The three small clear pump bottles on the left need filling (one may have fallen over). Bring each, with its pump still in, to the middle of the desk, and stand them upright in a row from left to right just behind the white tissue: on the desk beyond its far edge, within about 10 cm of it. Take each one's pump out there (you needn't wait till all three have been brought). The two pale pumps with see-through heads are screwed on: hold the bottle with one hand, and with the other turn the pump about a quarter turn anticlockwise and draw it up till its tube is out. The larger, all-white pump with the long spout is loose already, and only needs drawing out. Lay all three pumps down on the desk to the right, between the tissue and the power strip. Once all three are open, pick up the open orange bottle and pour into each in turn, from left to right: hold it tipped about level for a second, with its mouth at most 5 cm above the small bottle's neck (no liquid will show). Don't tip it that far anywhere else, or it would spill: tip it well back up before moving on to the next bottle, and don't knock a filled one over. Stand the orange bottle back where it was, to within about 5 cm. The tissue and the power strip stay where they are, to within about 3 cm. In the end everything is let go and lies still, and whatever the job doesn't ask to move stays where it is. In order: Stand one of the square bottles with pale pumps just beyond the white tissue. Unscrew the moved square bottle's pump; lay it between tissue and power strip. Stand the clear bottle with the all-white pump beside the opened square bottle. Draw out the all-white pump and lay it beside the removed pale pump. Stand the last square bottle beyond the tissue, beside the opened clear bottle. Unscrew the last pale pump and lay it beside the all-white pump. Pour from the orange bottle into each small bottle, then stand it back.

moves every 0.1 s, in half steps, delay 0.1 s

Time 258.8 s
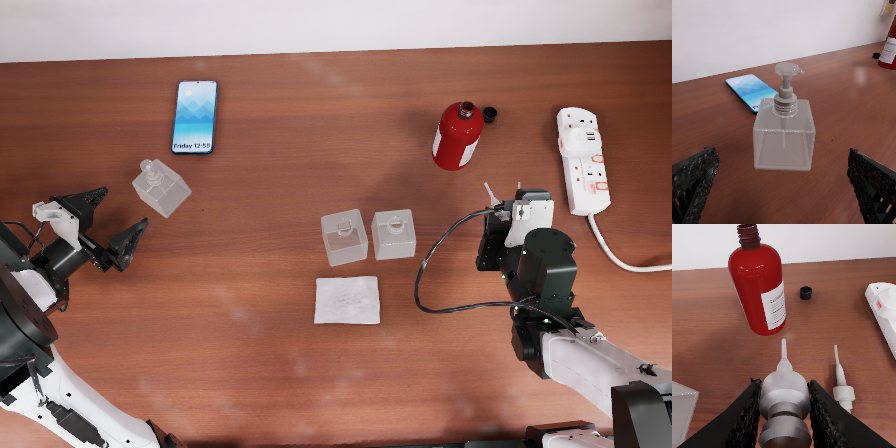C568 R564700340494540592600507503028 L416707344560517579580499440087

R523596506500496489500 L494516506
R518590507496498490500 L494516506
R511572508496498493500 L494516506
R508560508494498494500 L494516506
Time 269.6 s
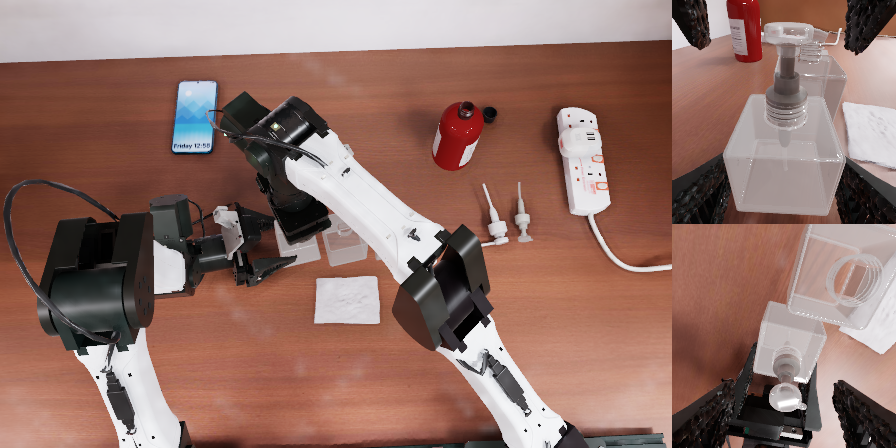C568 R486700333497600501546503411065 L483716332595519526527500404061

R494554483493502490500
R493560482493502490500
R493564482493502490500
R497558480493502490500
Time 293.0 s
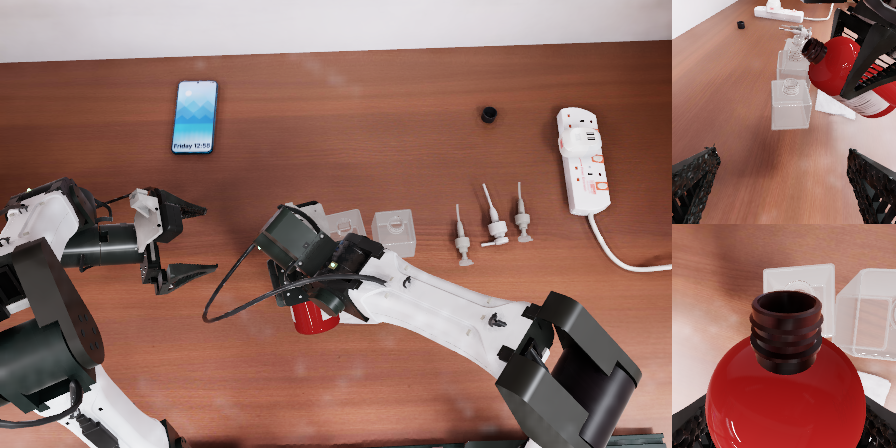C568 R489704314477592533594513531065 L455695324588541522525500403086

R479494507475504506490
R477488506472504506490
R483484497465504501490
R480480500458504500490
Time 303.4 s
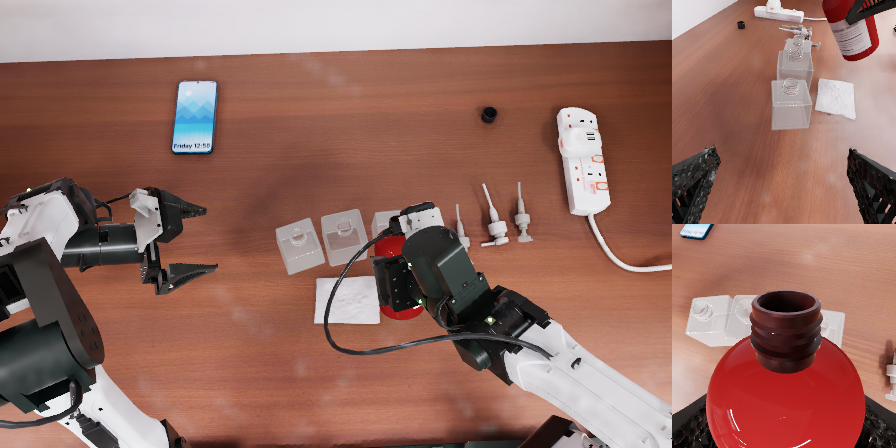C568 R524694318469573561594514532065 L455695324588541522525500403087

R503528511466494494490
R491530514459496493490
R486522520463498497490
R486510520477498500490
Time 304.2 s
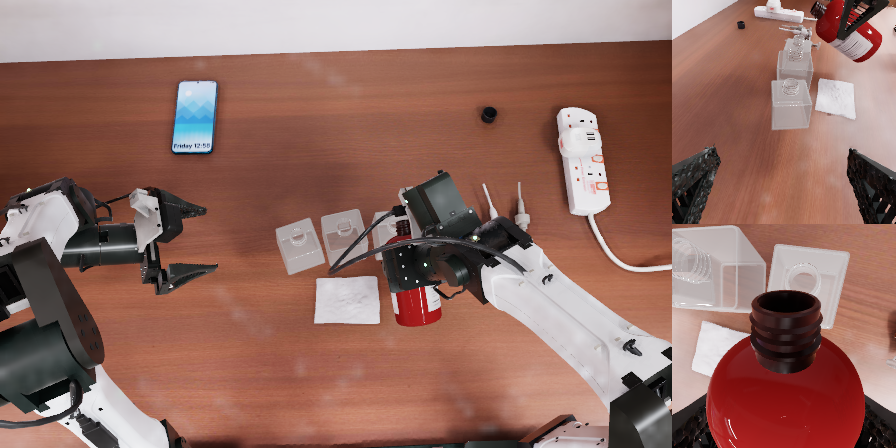C568 R527703317475594525595518527065 L455695324588541522525500403087

R496500507465500493490
R493496510459500493490
R490494513458500494490
R490492513458498494490
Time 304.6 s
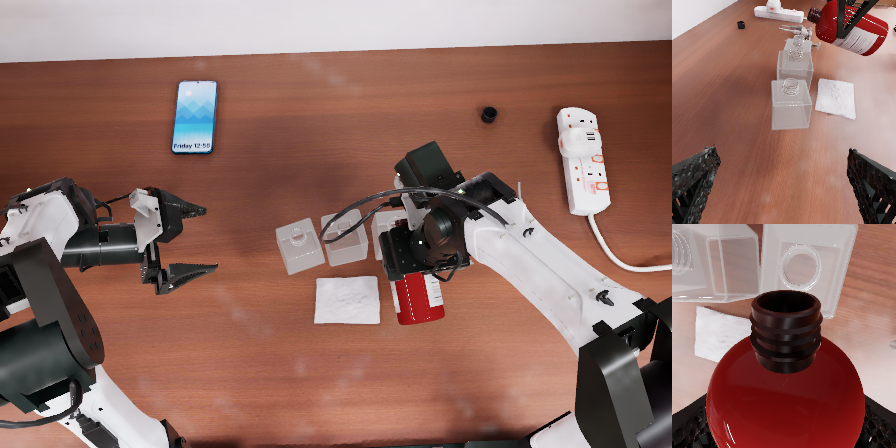C568 R528702317480598504596518522065 L455695324588541522525500403087

R490492513456498496490
R490502510472498497490
R492508508486498500490
R494510500494498500490
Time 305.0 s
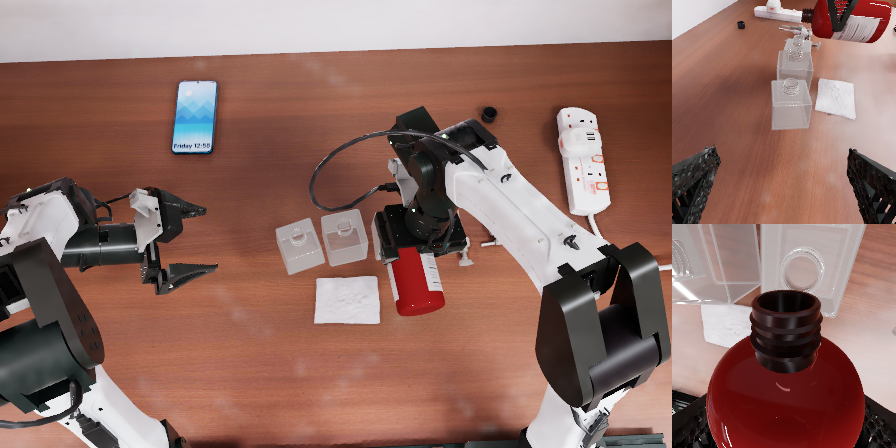C568 R527700319483597485596520518065 L455695324588541522525500403087

R497510497
R499512499
R499512499
R499512499
R499512499
R499512499
R499512499
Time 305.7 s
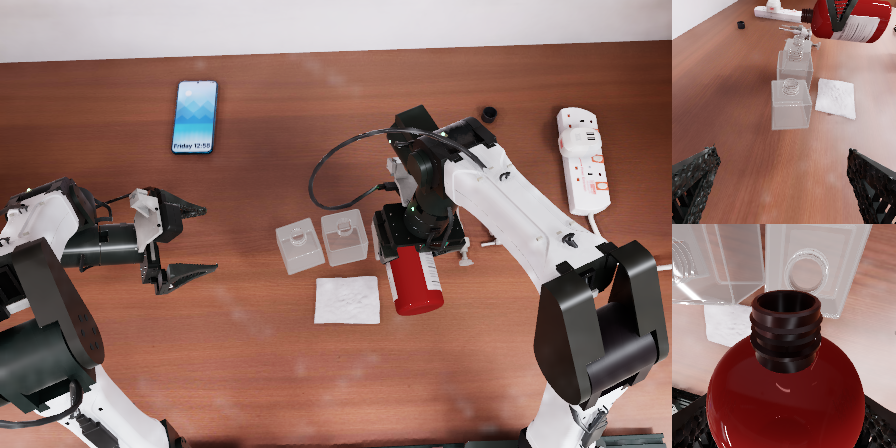C568 R527700319483597484596520519065 L455695324588541522525500403087

R500508500
hold
hold
hold
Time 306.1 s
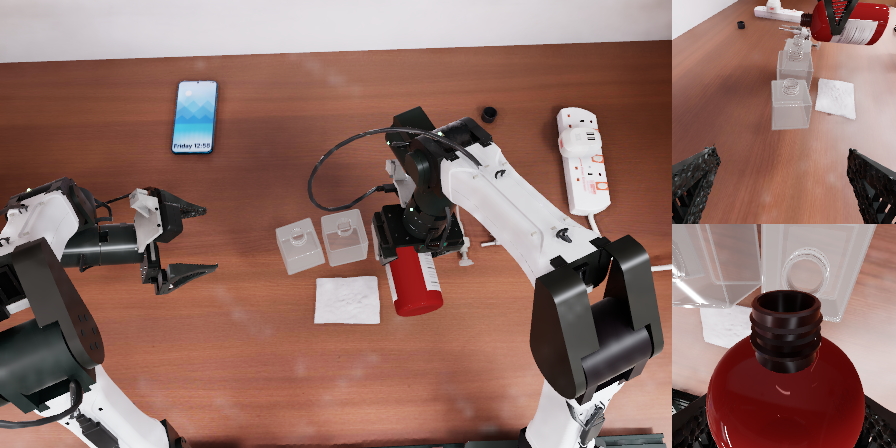C568 R527701319483597482596520518065 L455695324588541522525500403087

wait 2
R500494492504500501490
R503488486510500501490
R504488482527500504490
R509486477541502507490
R507482479549502507490
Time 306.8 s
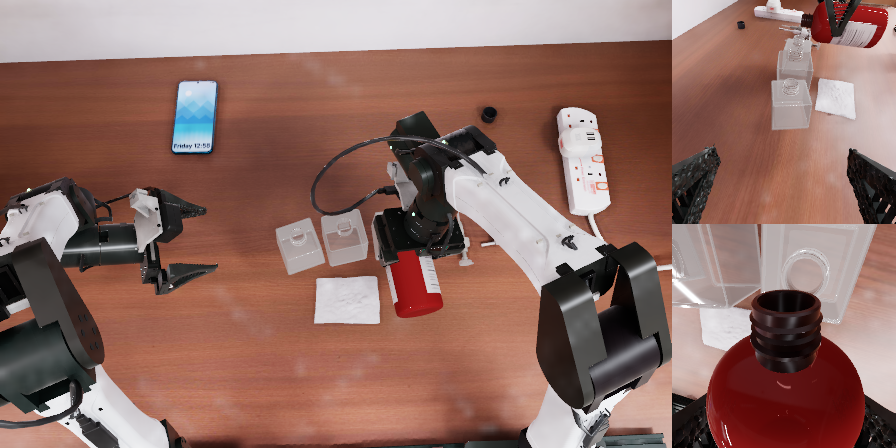C568 R527702318481598489596521520065 L455695324588541522525500403087

R507488484551504506490
R510494490549506504490
R514496492548506503490
R514484492548508503490
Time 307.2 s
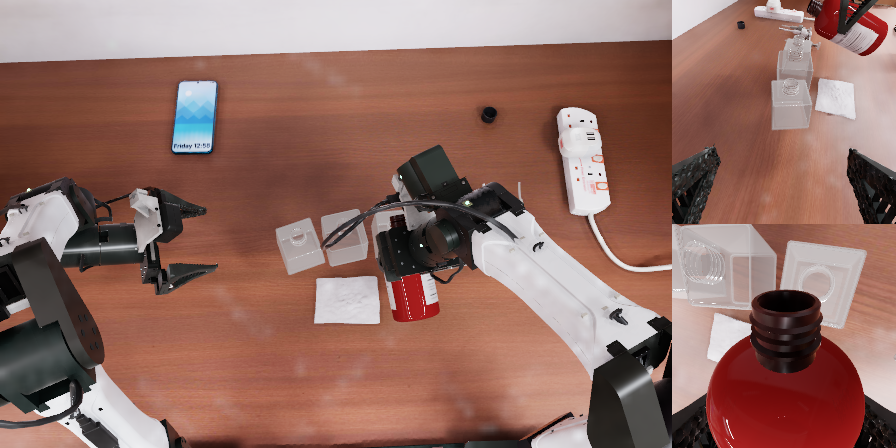C568 R526700317474595517594521528065 L455695324588541522525500403087

R514470494549508504490
R535430499548512503490
R557396503545514500490
R564384527545516500490
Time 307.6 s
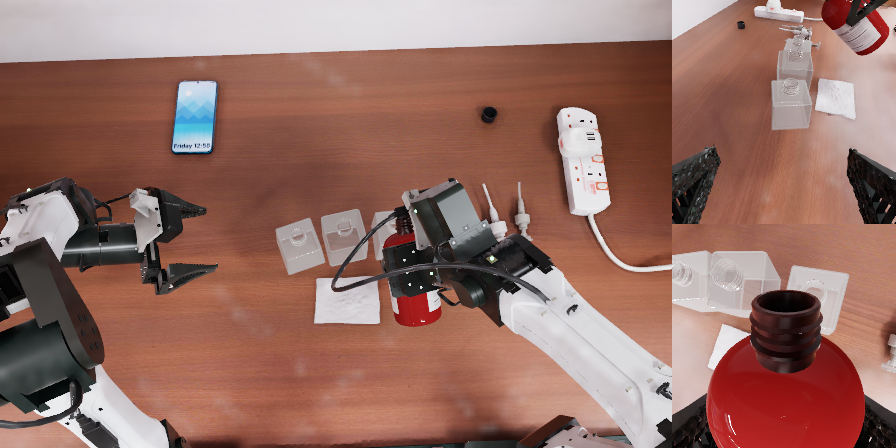C568 R527694316470587538593518532065 L455695324588541522525500403087

R564392547545516500490
R551420574544516499490
R535434589542512497490
R524442589541510499490
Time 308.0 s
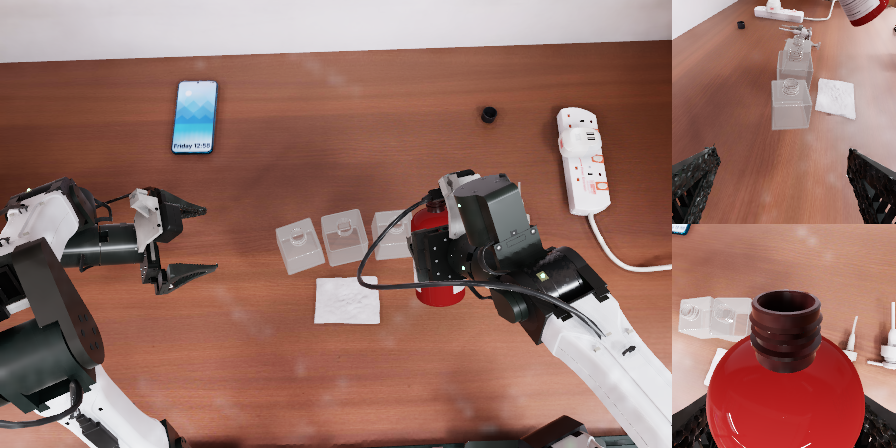C568 R535681322471579555595514529065 L455695324588541522525500403087

R523460593534510497490
R521472595531510497490
R521476600531512497490
R517474576527510499490
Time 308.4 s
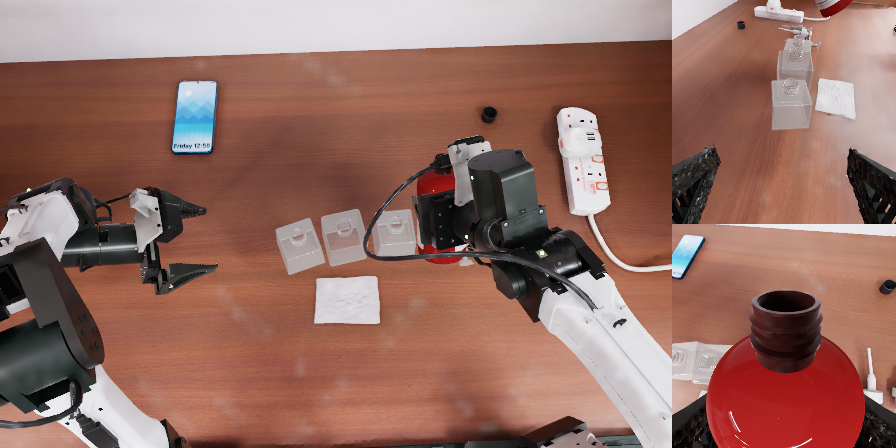C568 R537679336473569567595511528065 L455695324588541522525500403087

R521478575528510497490
R527482581533510499490
R534492591533512499490
R530502558520510497490
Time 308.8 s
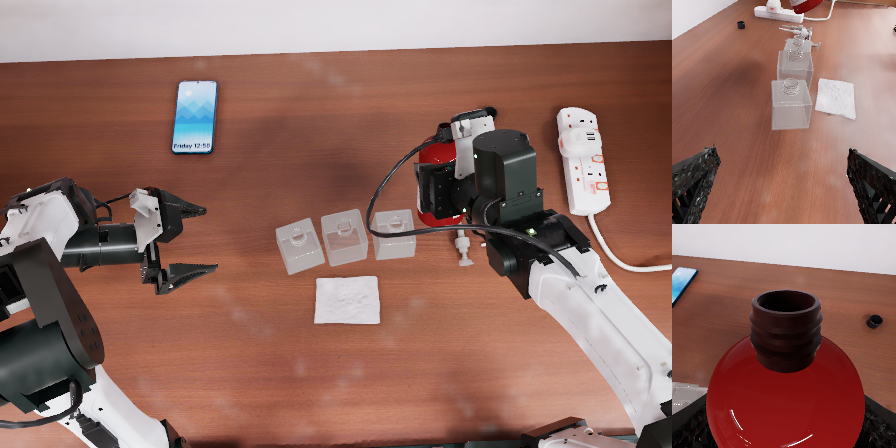C568 R539678349474559576596509526065 L455695324588541522525500403087

R532518550517510497490
R535520558524510499490
R544530567527510499490
R538542541514508497490
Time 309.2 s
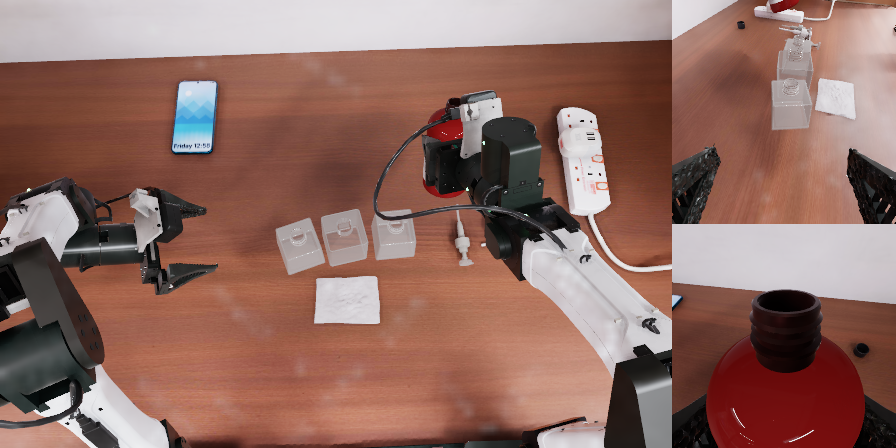C568 R543679361477548584597506523065 L455695324588541522525500403087

R535548538511508497490
R532540547520506500490
R538538558525508500490
R532534533516508499490
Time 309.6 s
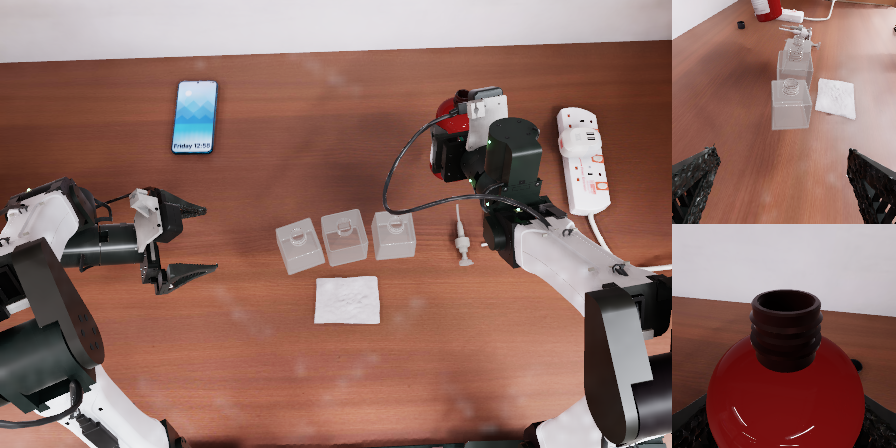C568 R547686370479540589598504521065 L455695324588541522525500403087

R527544527516508499490
R523540534525510500490
R523538531523510500490
R523556517517512500490
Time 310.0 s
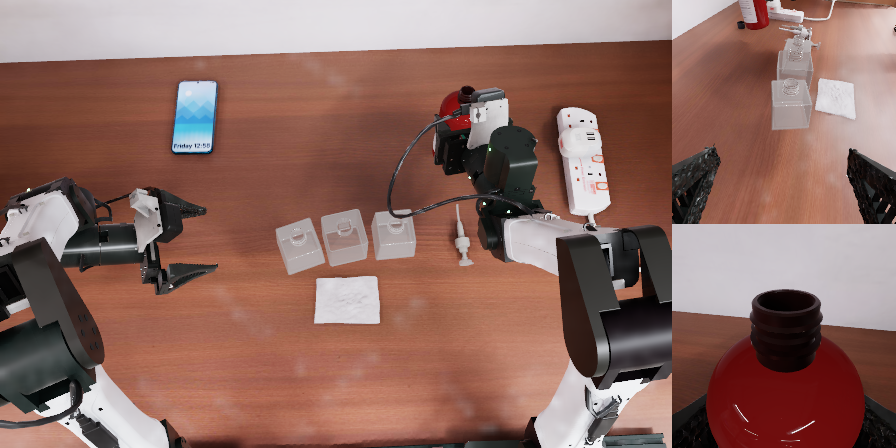C568 R550694378481529594598502519065 L455695324588541522525500403087

R518548516525514500490
R517540509520512500490
R517548500506510500490
R516520499504510499490
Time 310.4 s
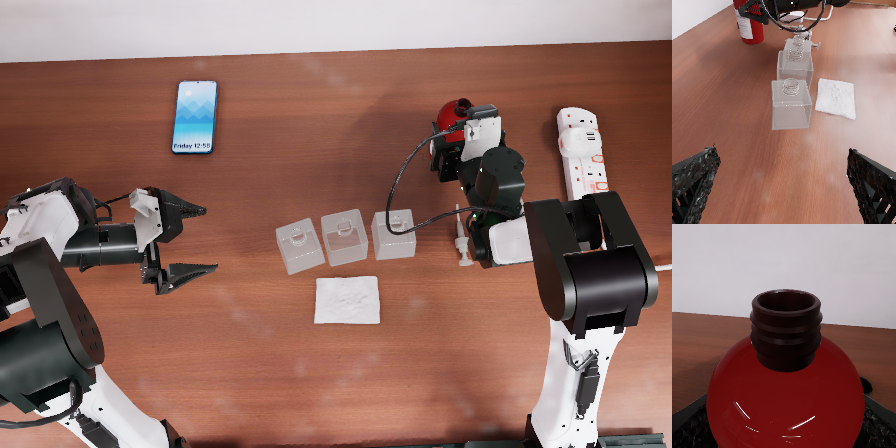C568 R551702381482519596598501518065 L455695324588541522525500403087

R514518497500510500490
R516518496499510499524
R514518494499510499524
R514516494499508499515
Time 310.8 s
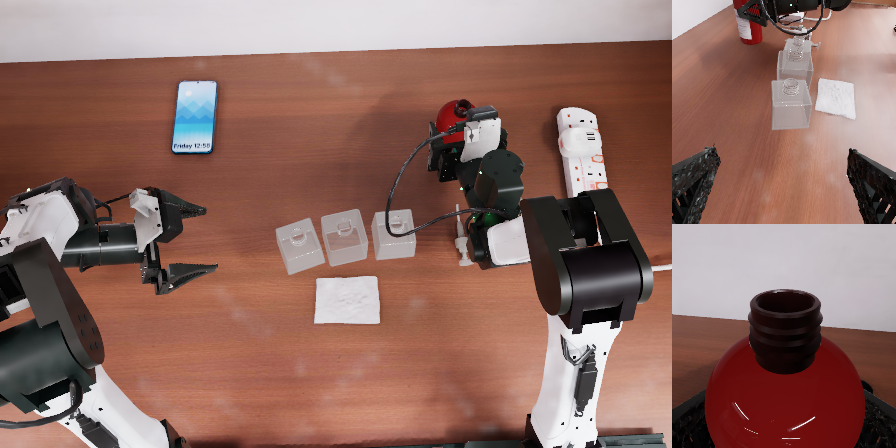C568 R551703381482517597598501518080 L455695324588541522525500403087

R514514494499508499500
R513512496499508499500
R513512496499508499500
R517504466499508499500
R521498436499508499500
R523496429497508500500
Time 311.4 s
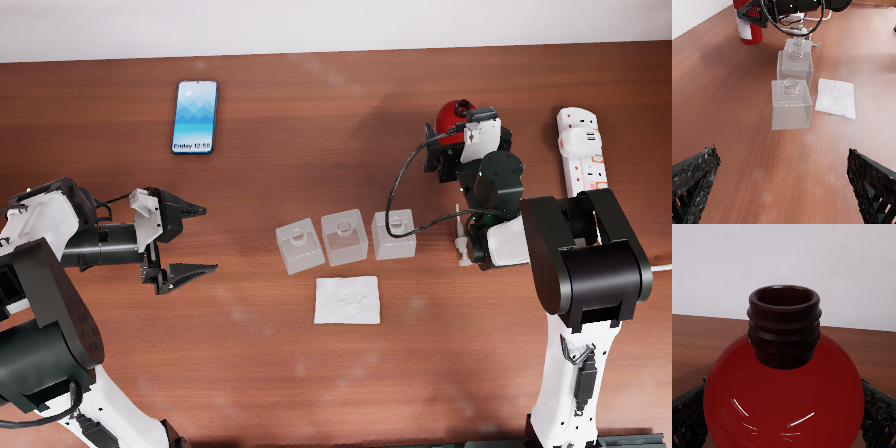C568 R551704380482518597598501518087 L455695324588541522525500403087

R523466426501508501500
R523446426506508500500
R523446426506508500500
R523432418504508501500
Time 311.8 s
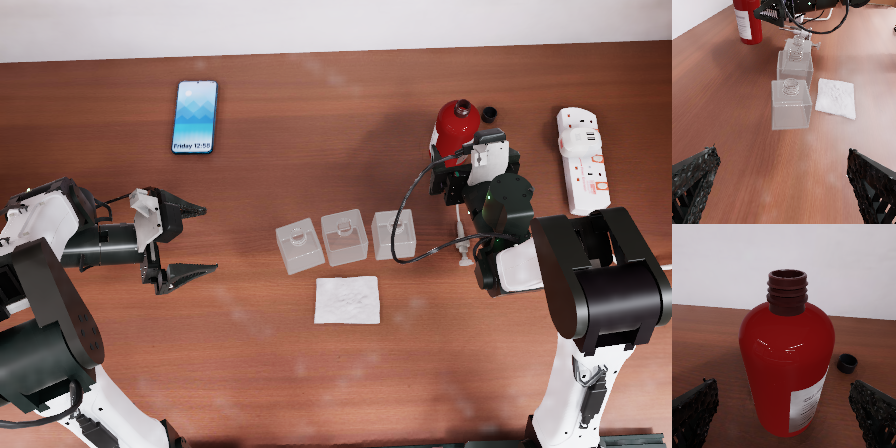C568 R553701369482520596598501518087 L455695324588541522525500403087

R527422405503508500500
R523438429503508500500
R518464459504508501500
R516508476497508500500
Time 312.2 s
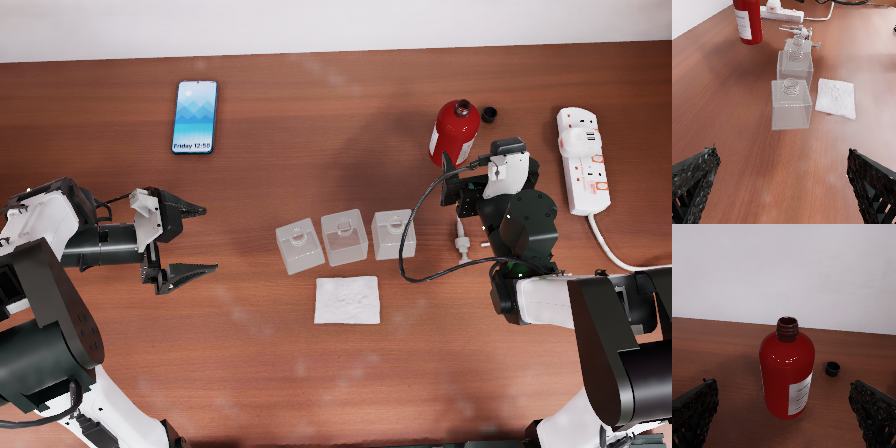C568 R554687359482515597598501518087 L455695324588541522525500403087

R514524477493508499500
R514520480494508500500
R514518480494508500500
R514518480494508500500
R516518482494508500500
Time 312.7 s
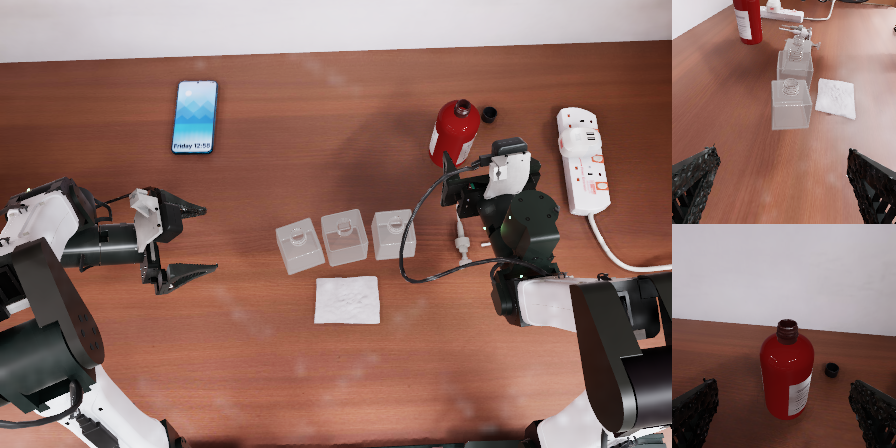C568 R554687358482516597598501518087 L455695324588541522525500403087

R514516480496508499500
R514516480496508499500
R516516482496508499500
R516516482496508499500
R516516482496508499500
R514516480496508499500
R514516480496508499500
R514508486497508500500
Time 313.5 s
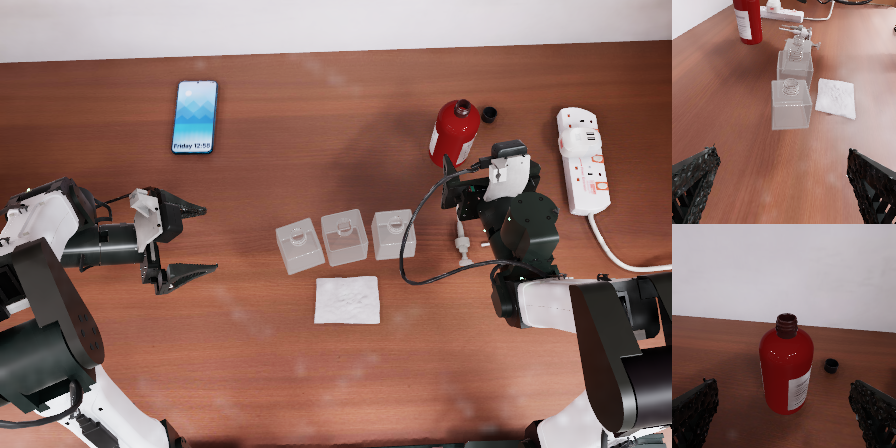C568 R554689358483517597598501517088 L455695324588541522525500403087

R511504489500506500500
R511504489500506500500
R510504487500506500500
R510504487500506500500
R511504489500506500500
R510504490500506500500
R510502490
R510504490500506500500
R510502490
R510502490
R510502490
R510502490
R510502490
R507500490
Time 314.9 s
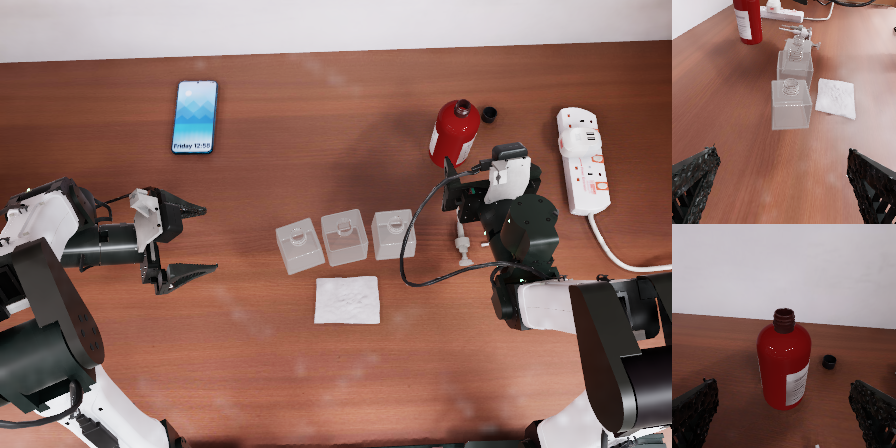C568 R555690357484518597599501516088 L455695324588541522525500403087

R506496494
R503494497
R501494499
R500494497
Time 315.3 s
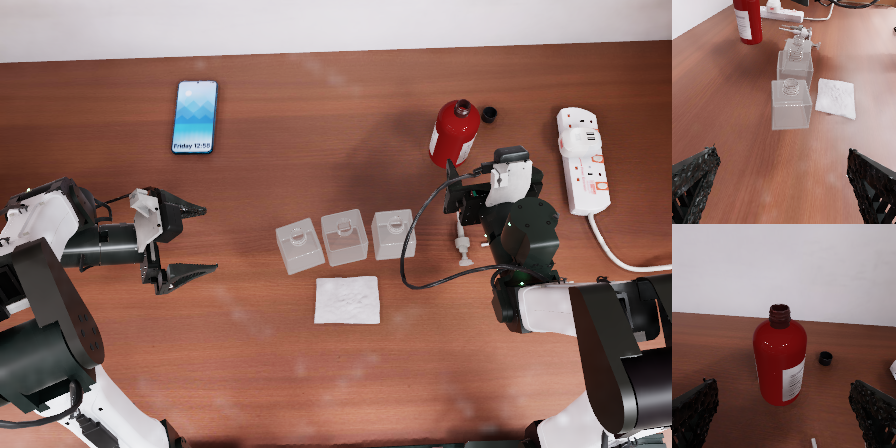C568 R556690356486519597599500514088 L455695324588541522525500403087

R500494497
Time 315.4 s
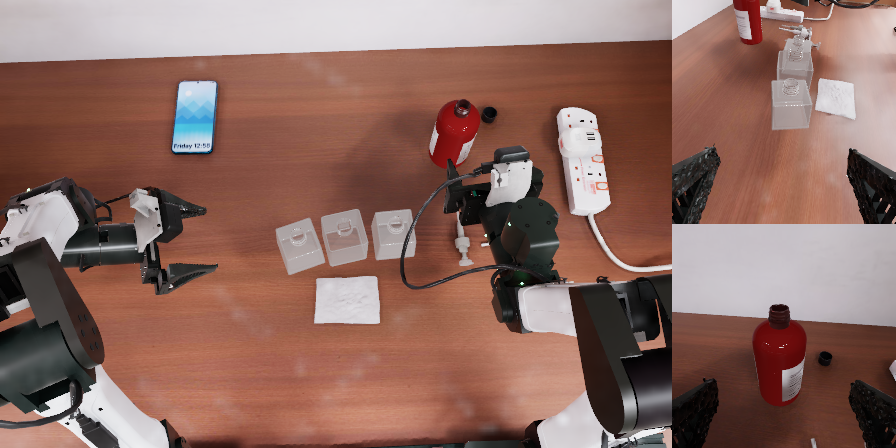C568 R556690356486519597599500514088 L455695324588541522525500403087

done
